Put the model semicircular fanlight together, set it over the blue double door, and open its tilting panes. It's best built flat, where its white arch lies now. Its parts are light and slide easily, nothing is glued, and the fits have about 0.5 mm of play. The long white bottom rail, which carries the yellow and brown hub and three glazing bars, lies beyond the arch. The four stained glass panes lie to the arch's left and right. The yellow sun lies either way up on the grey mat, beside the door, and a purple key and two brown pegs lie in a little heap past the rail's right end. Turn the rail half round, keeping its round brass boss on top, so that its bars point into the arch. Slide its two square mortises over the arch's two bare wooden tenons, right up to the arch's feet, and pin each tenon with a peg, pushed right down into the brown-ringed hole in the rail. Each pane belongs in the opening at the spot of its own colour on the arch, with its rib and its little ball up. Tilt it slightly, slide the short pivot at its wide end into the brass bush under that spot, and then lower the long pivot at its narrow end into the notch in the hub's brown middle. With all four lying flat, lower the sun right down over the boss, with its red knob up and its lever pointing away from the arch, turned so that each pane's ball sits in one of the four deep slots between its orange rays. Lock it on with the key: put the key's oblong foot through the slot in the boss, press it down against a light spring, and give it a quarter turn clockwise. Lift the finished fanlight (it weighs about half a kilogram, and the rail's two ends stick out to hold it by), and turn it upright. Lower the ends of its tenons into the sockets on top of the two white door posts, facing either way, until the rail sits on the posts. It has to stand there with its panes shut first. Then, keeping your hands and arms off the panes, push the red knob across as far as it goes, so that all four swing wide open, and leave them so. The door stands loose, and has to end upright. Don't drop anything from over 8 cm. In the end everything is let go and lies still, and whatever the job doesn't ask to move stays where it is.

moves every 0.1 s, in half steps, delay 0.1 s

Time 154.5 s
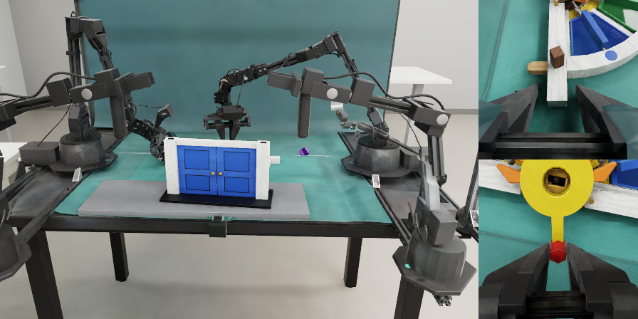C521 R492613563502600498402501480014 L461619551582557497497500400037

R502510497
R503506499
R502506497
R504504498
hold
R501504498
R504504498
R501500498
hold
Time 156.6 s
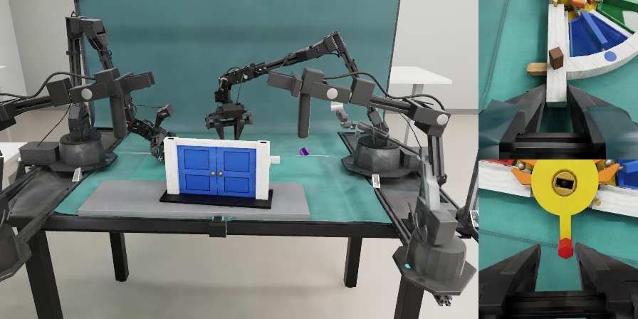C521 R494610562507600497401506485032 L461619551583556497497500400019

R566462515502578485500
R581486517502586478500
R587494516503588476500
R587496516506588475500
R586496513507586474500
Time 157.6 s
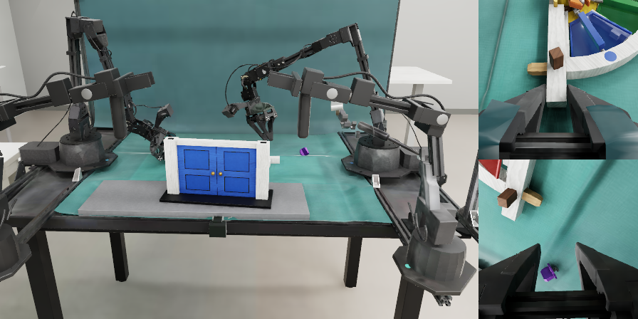C521 R529608567535591480470531590032 L461619551583556497497500400019

R580500512513584463500
R581500510515582460500
R580500512516580458500
R572500509514574459500
R567502509513568461500
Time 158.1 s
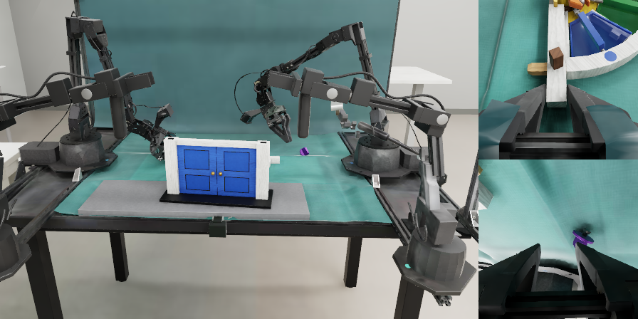C521 R547610570545582464540518590032 L461619551583556497497500400019

R555502506510556469500
R547502503508546472500
R531500503504532482500
R522498502503522488500
R513498501501512494500
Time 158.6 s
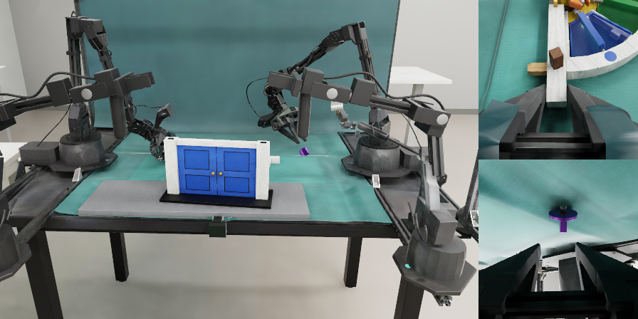C521 R557610571546574452572500569032 L461619551583556497497500400019

R507498500500506496500
R504498500
hold
hold
hold
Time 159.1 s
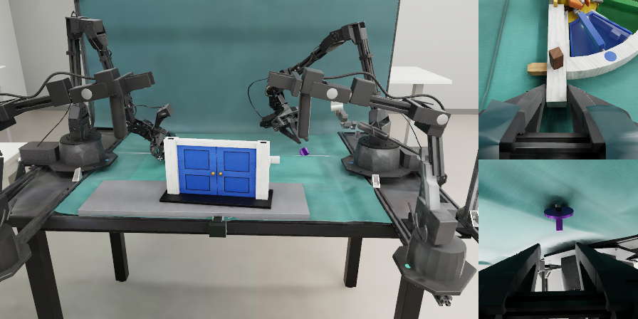C521 R558610571546574451574498567032 L461619551583556497497500400019

R509462496514490527527
R518422494526480554527
R519398493537474570515
R520400491540472572500
R519408493543472567500
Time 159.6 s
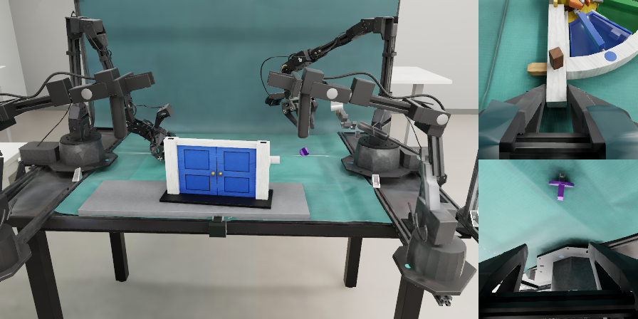C521 R562595569521593471563510577058 L461619551583556497497500400019

R518412494547472564500
R515422495544474558500
R511430497541476551500
R507444500534482540500
R506456501530486531500
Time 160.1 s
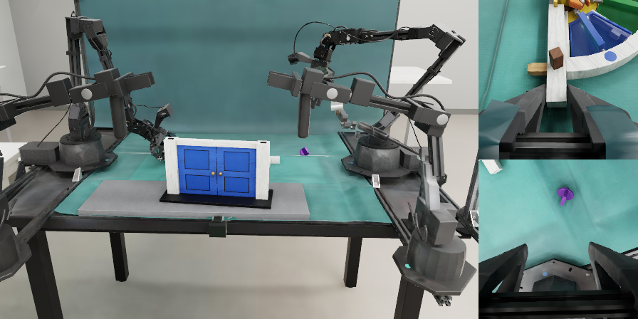C521 R565578567483599501544507590058 L461619551583556497497500400019

R501472503521490520500
R498482503513494513500
R495494504506496506500
R493502503
R492504505
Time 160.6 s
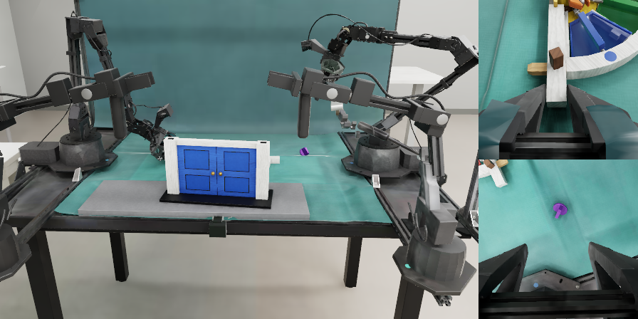C521 R567572567469594513539500592058 L461619551583556497497500400019

R492504505
R492504505
R492504505
R492504505
R495502504
R496500502
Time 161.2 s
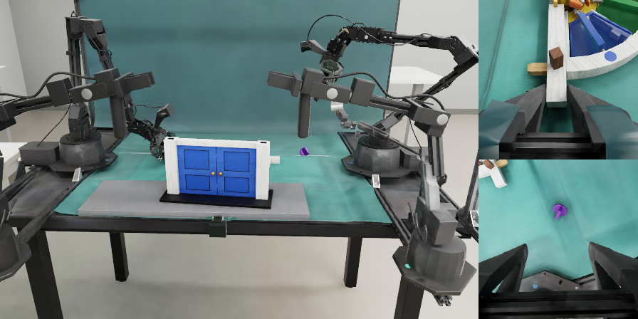C521 R566572567469594512538500592058 L461619551583556497497500400019

hold
hold
hold
R492530505479510477467
R486562508458520453467
R483582508446524439480
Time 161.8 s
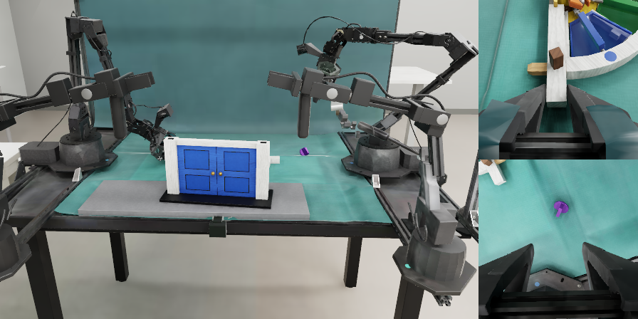C521 R565576568478597506542504591038 L461619551583556497497500400019

R482584510447526434500
R482584510449526433500
R481584512453526431500
R483580513458524434500
R485574509462522439500
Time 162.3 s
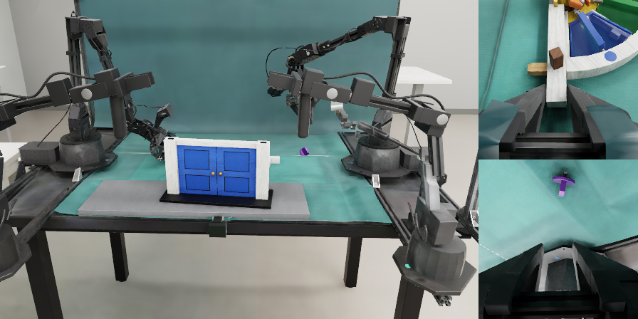C521 R561597570526590466564510577026 L461619551583556497497500400019

R488560509472518450500
R489548507479514459500
R491528506487510471500
R495514504493506481500
R499500502496502491500
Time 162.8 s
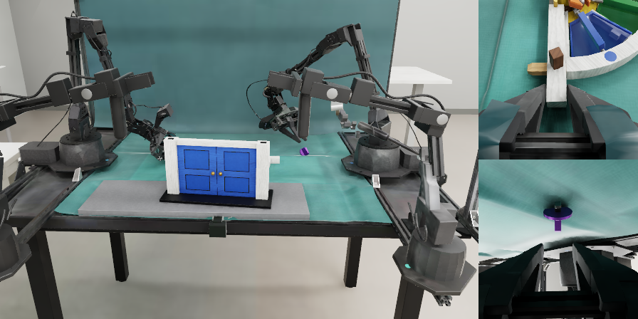C521 R557611572548569446574500567026 L461619551583556497497500400019

R500492500
R500488500
R503486499
R503486499
R503486499
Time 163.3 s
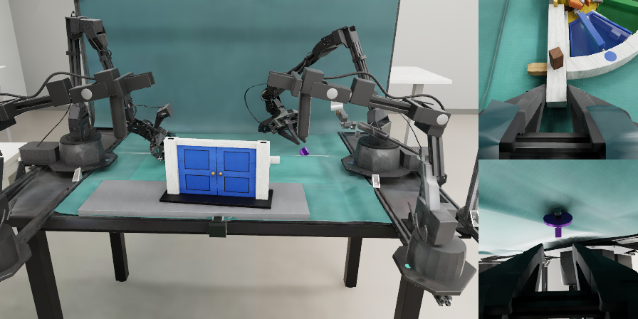C521 R557612573550566445574499567026 L461619551583556497497500400019

R502486501
R500488500
R500492500
R500496500
hold
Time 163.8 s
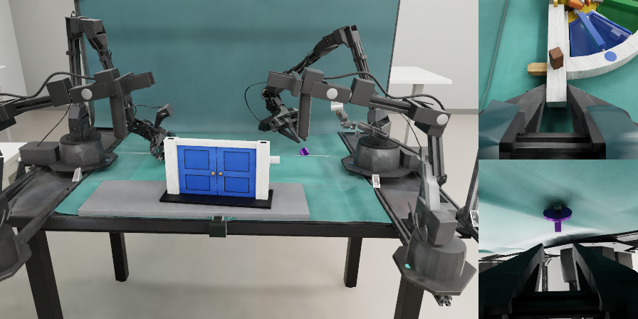C521 R557610572550567445574499567026 L461619551583556497497500400019

hold
hold
hold
R511464493514492527533
R521426489528482557533
R523404486540476572521
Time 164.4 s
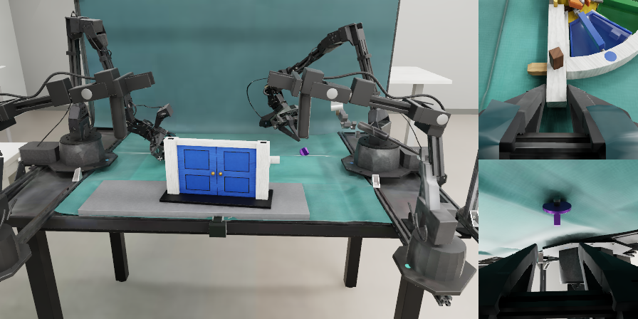C521 R558606572545574450572503569047 L461619551583556497497500400019

R525408487544474574500
R523416486546472571500
R520420487548472567500
R516428489548476560500
R514436492545478553500
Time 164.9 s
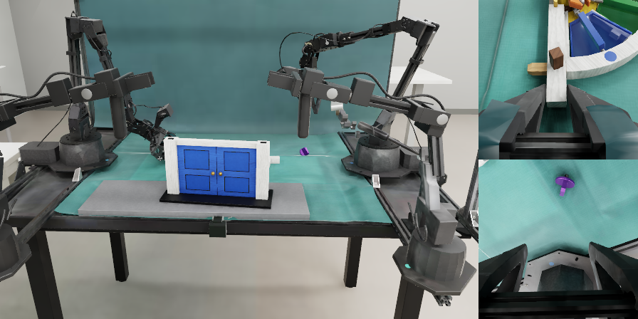C521 R564584569500599487552511585059 L461619551583556497497500400019

R509452494538480542500
R503462495531484533500
R498478499521488520500
R496488500512490512500
R494500501504494505500
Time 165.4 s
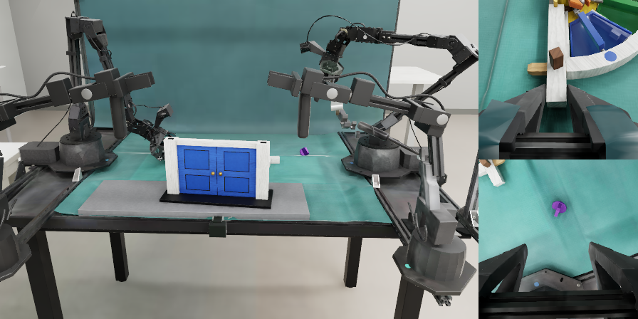C521 R567573567471595512540501591059 L461619551583556497497500400019

R492508502
R491510504
R491510504
R491510504
R491510504
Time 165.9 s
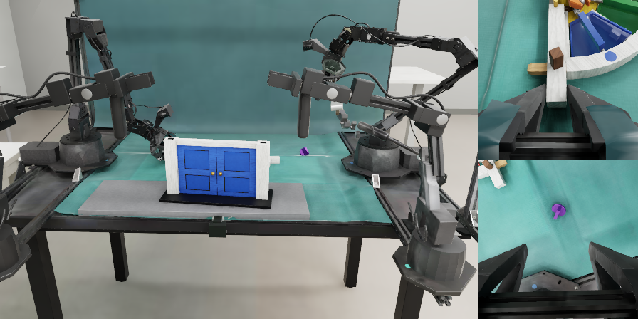C521 R567572567468594514539500592059 L461619551583556497497500400019

R492508505
R494504501
hold
hold
hold
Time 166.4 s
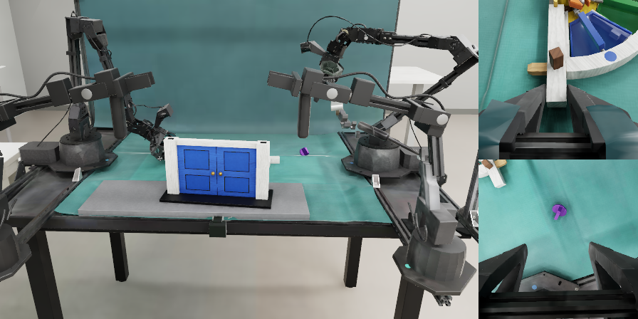C521 R566573567469594513538500592059 L461619551583556497497500400019

R492530505479510477466
R486562508457518455466
R482580510448524440479
R481580512446526436500
R479580511449526433500
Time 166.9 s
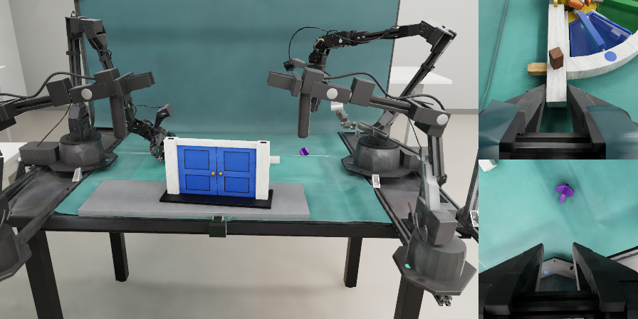C521 R563587569502599485552512585026 L461619551583556497497500400019

R478580512452526433500
R482576515459524437500
R483570513464520440500
R485556512472518450500
R489546510479514459500
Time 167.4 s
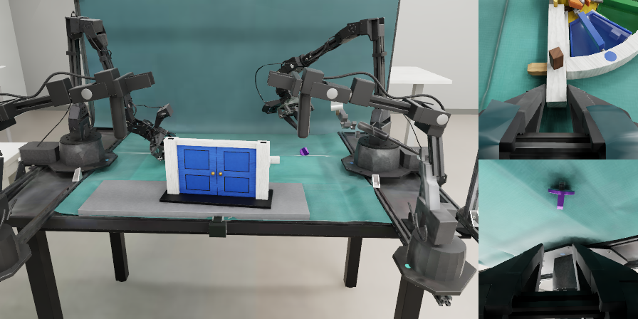C521 R559606571541577452571506571026 L461619551583556497497500400019

R493526507486510473500
R496512507492508483500
R497498505495504492500
R501492506
R502488504
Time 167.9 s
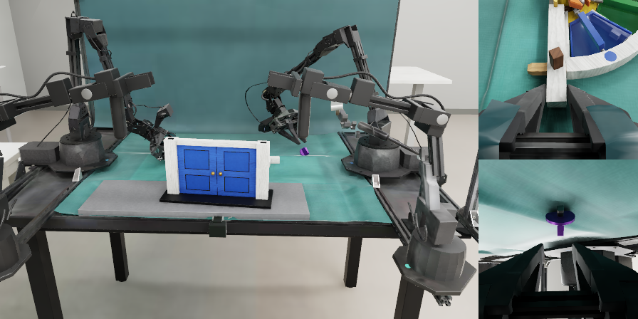C521 R557612572549567445574501567026 L461619551583556497497500400019

R502486504
R502486504
R504486505
R501488506
R500490504
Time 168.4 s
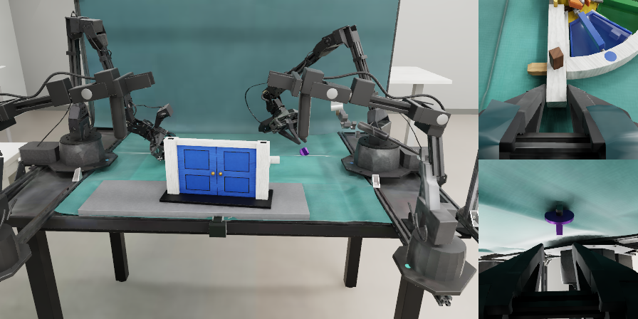C521 R557611572550566444574501567026 L461619551583556497497500400019

R499490502
R499494502
hold
hold
hold
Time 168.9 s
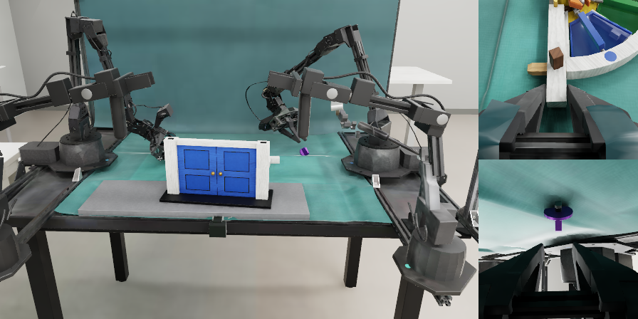C521 R557610572549567444574501567026 L461619551583556497497500400019

R508514491508500503500
R514524485513500506500
R516526482510498504500
R515524479507498504500
R514524478505496503500
R513522480503496502500
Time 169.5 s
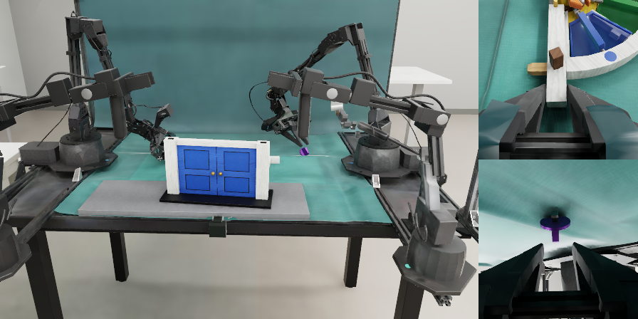C521 R559614571545574450575499566026 L461619551583556497497500400019

R512520481504496500500
R509514482
R508514484
R509516485
R512518484
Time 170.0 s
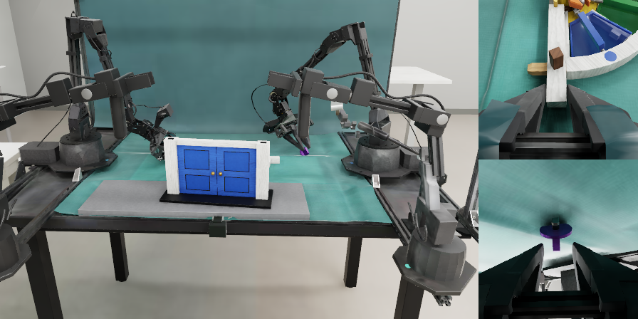C521 R560617570544576452575498566026 L461619551583556497497500400019

R509516485
R508512486
R506510487
R506508487
R506508487
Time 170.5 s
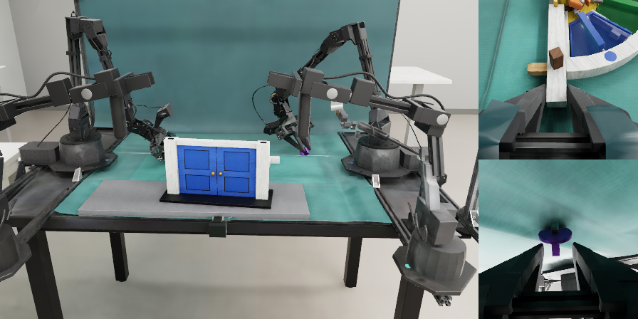C521 R561618569544576452575498566026 L461619551583556497497500400019

R507508488
R506508490
R504506493
R502504497
hold
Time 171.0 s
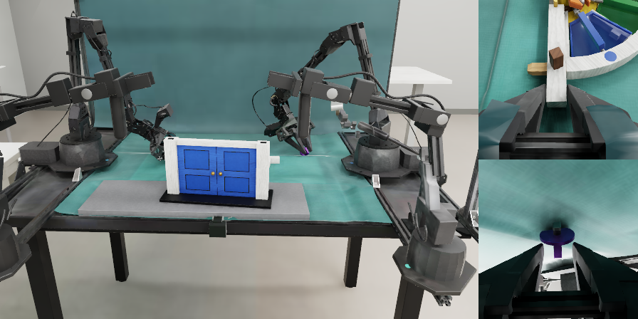C521 R562619568545575452574498567026 L461619551583556497497500400019

hold
hold
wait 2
R500500500500500500473
R500500500500500500473
R500500500500500500487
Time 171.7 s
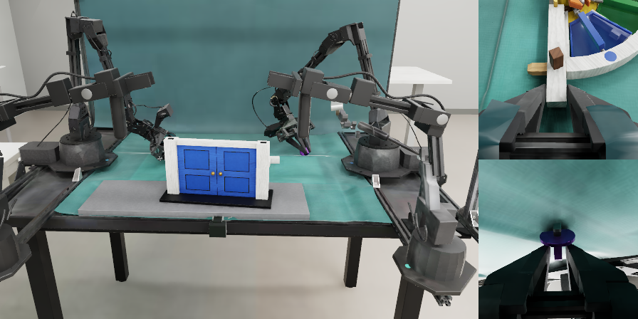C521 R562619568545575452574498567009 L461619551583556497497500400019

R500500500500500500495
R500500500500500500495
R500500500500500500495
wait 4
R494476506497500498495
R490452513496500495495
R466464536486500489495
R448484557480502483495
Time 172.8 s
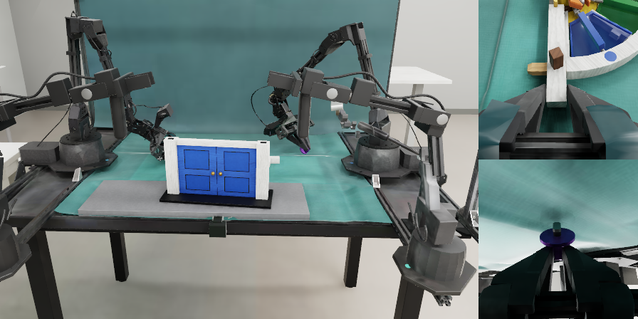C521 R561615568548571450574498568005 L461619551583556497497500400019

R459506547485502486495
R478512531491502495495
R491512515
R495508511
R495506511
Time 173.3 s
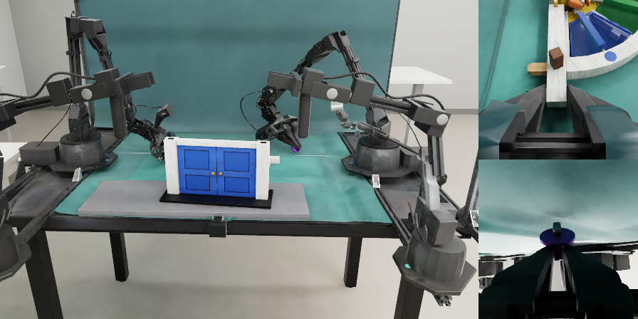C521 R555617574554562444573498568005 L461619551583556497497500400019

R494502510
R494498510
R495496511
R496498510
R496498510
R497498508
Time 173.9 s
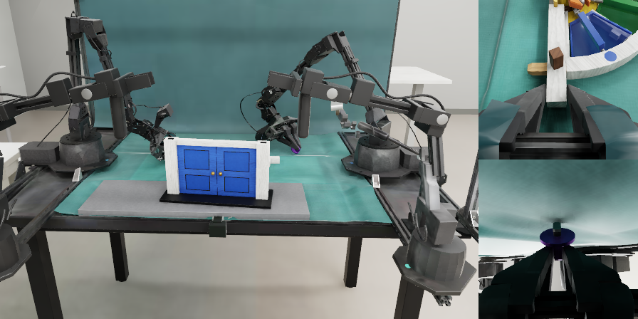C521 R555618574554563443574498568005 L461619551583556497497500400019

R497498505
hold
hold
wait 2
R501498498500500500540
R501500498500500500540
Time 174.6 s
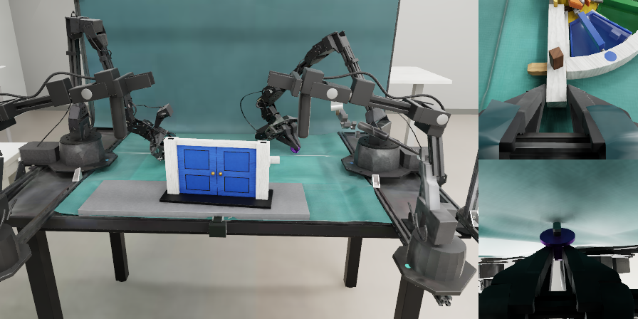C521 R555618575553563443574498567010 L461619551583556497497500400019

R500500500500500500534
R500500500500500500515
R494478506512500507500
R485456517524500515500
R490462513545498530500
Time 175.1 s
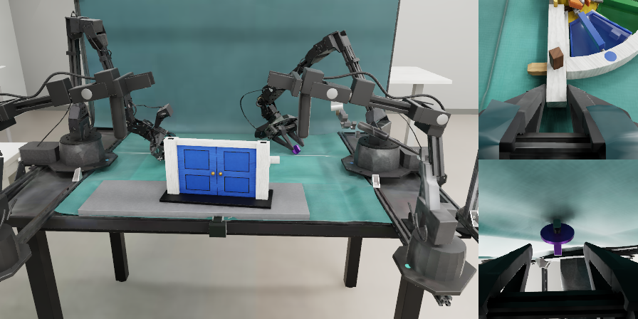C521 R554616576551567446574498567049 L461619551583556497497500400019

R499482502561498542500
R500494493566496553500
R499498490567492555500
R501500491559494553500
R501502494552494553500
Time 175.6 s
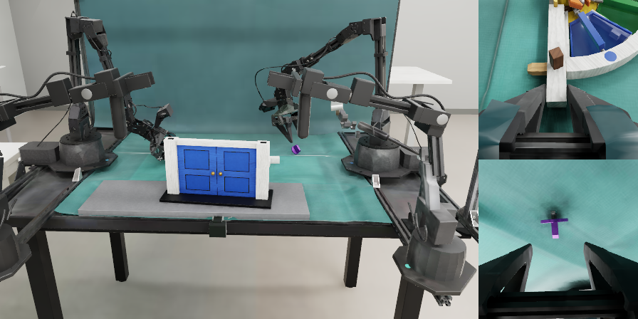C521 R553611577521596484576495565049 L461619551583556497497500400019

R501504494539496543500
R501506494530496535500
R501508494520496524500
R503508492514496516500
R501508494506498506500
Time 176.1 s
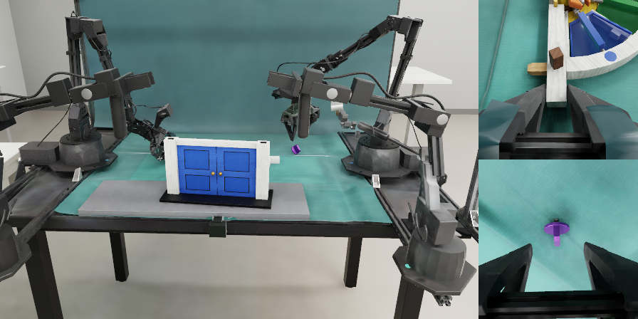C521 R553610577491599510575500566049 L461619551583556497497500400019

R499510494
R499510494
R500510493
R501512494
R500510496
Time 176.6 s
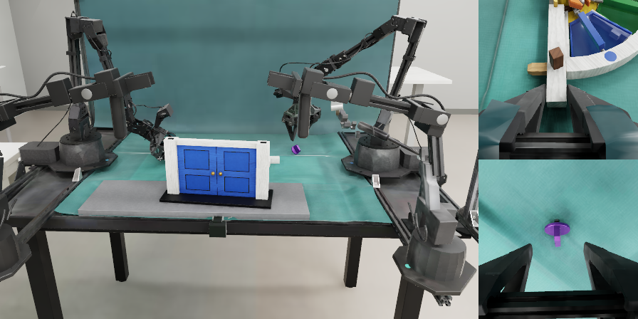C521 R553610577489599512575501566049 L461619551583556497497500400019

R499508497
R501504498
hold
hold
hold
R499502497500508531476
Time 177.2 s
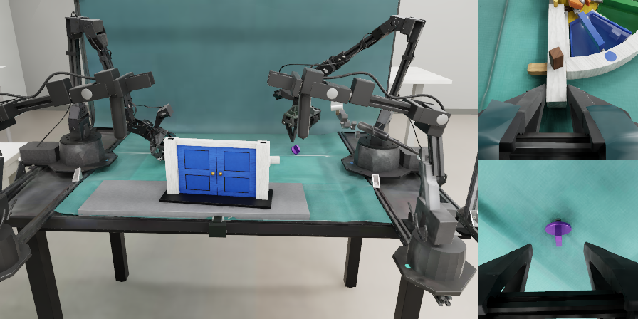C521 R553611576489599512575500566049 L461619551583556497497500400019

R500502496500516561476
R503494502517522579487
R502492504528524573500
R503494502525520551500
R510498504537514528500
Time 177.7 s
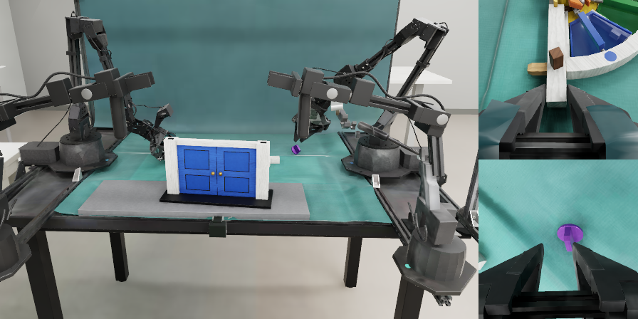C521 R553611574450584522573526563026 L461619551583556497497500400019

R500494500535506519500
R499494494535500508500
R508500498525504497500
R516504501526508488500
R516506501528508482500
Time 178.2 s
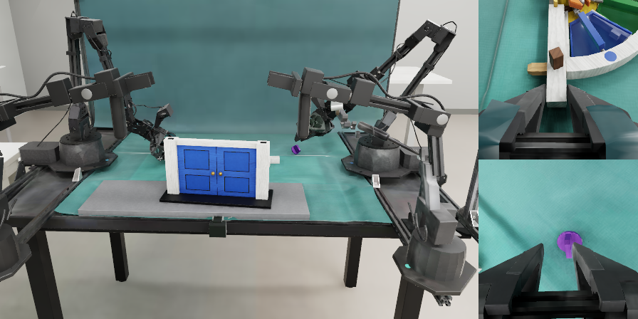C521 R553611574443570542571517568026 L461619551583556497497500400019

R513506498522506483500
R512506500516506486500
R508504503508504491500
R503504502
hold
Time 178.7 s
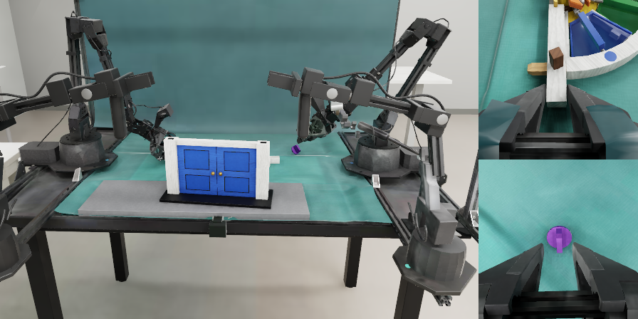C521 R556611574451569553574501567026 L461619551583556497497500400019

hold
hold
hold
R496498502
R496496502
R496496502
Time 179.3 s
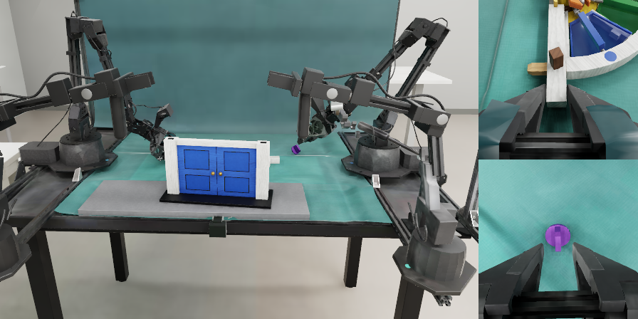C521 R556612574452570553574500567026 L461619551583556497497500400019

hold
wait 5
R496514507
R492524509
R494526510
R495522509
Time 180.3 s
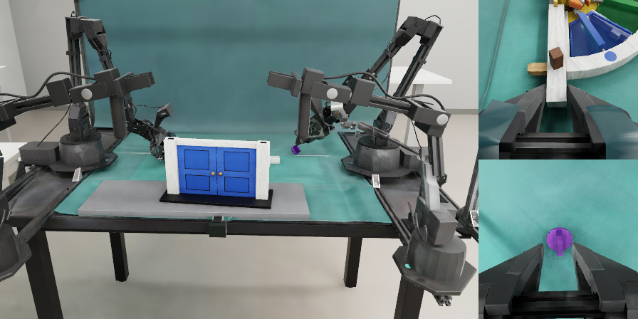C521 R554614575452569553575501566026 L461619551583556497497500400019

R495520509
R495518509
R495514509
R495512509
R496514507
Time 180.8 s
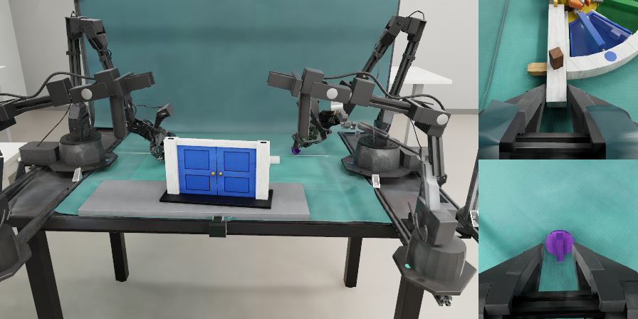C521 R553618576452570553574500567026 L461619551583556497497500400019

R496512507
R500508504
R501502503
hold
hold
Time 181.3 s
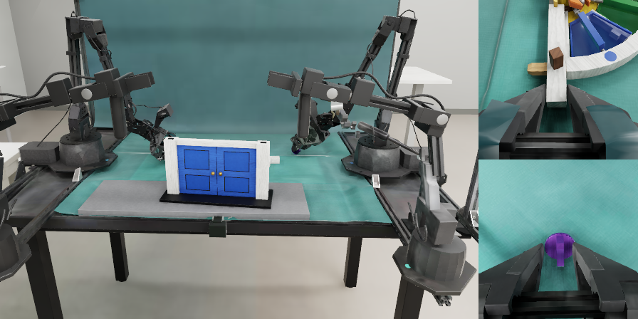C521 R552620577452570553574499567026 L461619551583556497497500400019

hold
R503500502500504500473
R503502502500502500473
R500500500500500500487
R500500500500500500494
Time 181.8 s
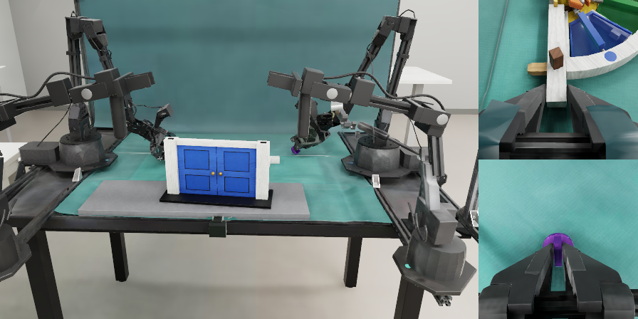C521 R552620578452569554575500567006 L461619551583556497497500400019

R502500501500500500494
R500500500500500500494
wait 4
R499474497
R497446498
R496424500
R491432495495500504494
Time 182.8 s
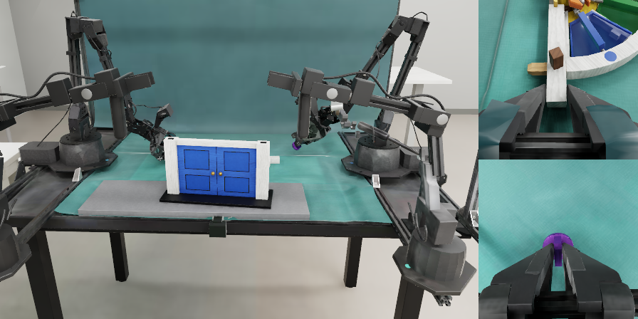C521 R553614578453569555573496568006 L461619551583556497497500400019

R493426496493504507495
R495440497494504506495
R459452479487488520495
R424466463481468531495
R396476448470452529495
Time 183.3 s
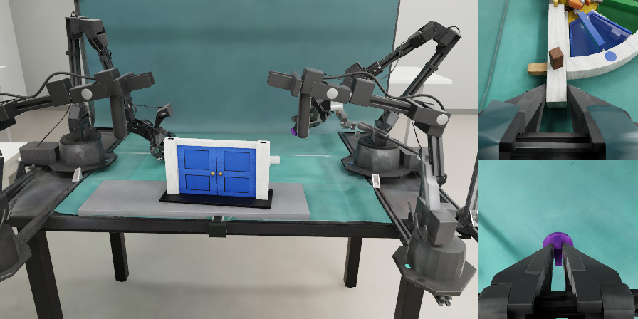C521 R549602576446569549570503572006 L461619551583556497497500400019

R397482453472452523495
R421488461472462511495
R424486463473464502495
R439494465477462488495
R419498452469446478495
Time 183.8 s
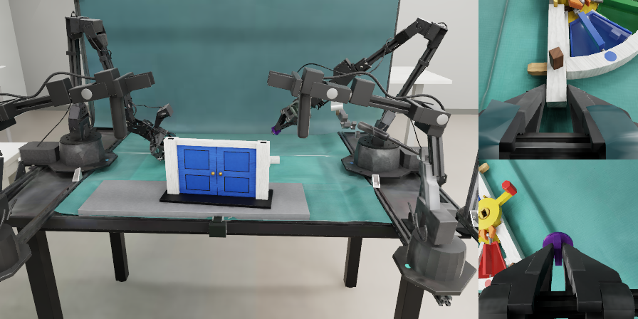C521 R530599566428568514544529585006 L461619551583556497497500400019

R408500448472434462495
R404496446477432450495
R408494448495436440495
R408494443509438435495
R409490446530448436495
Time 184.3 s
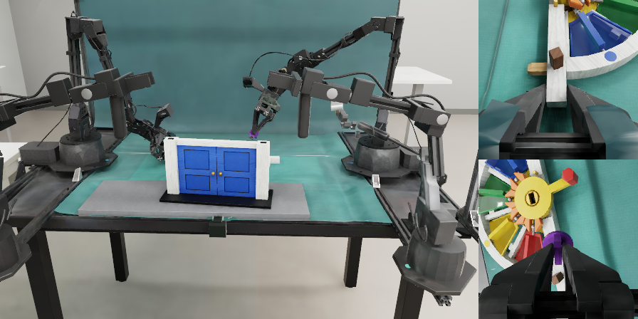C521 R512600557458588477519533592006 L461619551583556497497500400019

R413488451544456436494
R430492461546470453494
R445498468540480466495
R467508484523490486495
R484512495509496496495
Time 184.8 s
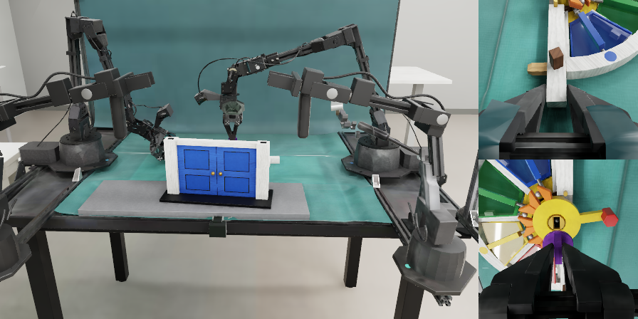C521 R497603548501600497502502600006 L461619551583556497497500400019

R493506500
R494500499
R497492498
R499490497
R501488498
